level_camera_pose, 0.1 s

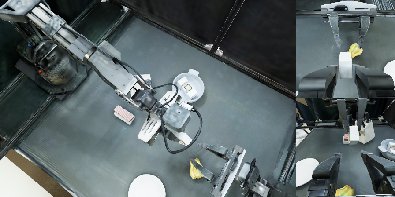R 139 573 41, -83 9 55, 56 1 83, 42. L 86 538 88, 64 64 -42, -56 0 -83, 20. Camera 706, 0 94 35, 100 0 0
R535643260417509555556501583042 L522635272564564458444500417020

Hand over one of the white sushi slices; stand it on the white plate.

R529638264417508556556501583042 L521632270566561455444499417008
